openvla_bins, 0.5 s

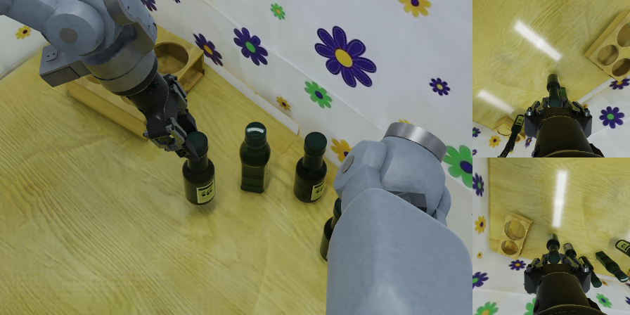R 181 128 980, 14 33 93, -87 -42 28, 32. L -57 -14 1063, 38 49 79, 0 -85 53, 32. Camera 1065, 0 -53 -85

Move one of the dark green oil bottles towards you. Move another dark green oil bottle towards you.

121 136 128 127 89 67 0 127 154 116 129 166 187 0
